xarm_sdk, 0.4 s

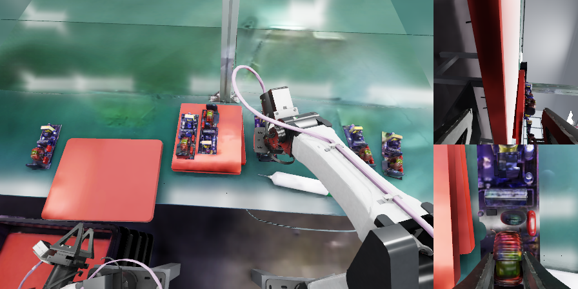R 384 -135 117, 35 -2 -93, 0 -100 2, 22. L 123 380 25, 98 -12 -14, 14 -2 99, 56. Camera 91 0 696, 44 2 -90, 5 -100 0
right.set_servo_cartesian([383.7, -135.0, 117.2, 178.8, -20.8, 0.4])
right.set_gripper_position(207)
left.set_servo_cartesian([123.3, 379.6, 24.8, 98.0, 0.0, 82.9])
left.set_gripper_position(530)

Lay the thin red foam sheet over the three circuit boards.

right.set_servo_cartesian([386.4, -124.1, 130.2, 179.7, -23.8, 0.1])
right.set_gripper_position(63)
left.set_servo_cartesian([123.3, 379.7, 24.7, 97.9, 0.0, 82.9])
